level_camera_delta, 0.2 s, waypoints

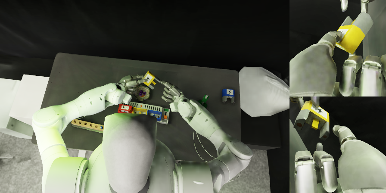R 106 1057 479, -86 -30 42, 11 -90 -42, 43, tips -54 -64 201, -51 -115 200, -29 -73 101, -9 -77 96, 10 -85 87. L 17 1043 489, 99 10 12, -15 81 57, 30, tips -46 77 196, -46 117 195, -23 80 98, -2 81 92, 15 86 84. Camera 1199, 1 94 35, 100 -1 0

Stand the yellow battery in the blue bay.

R537472496495503485542t494516501i492482501 L506497464522518517470t500500500i500499500
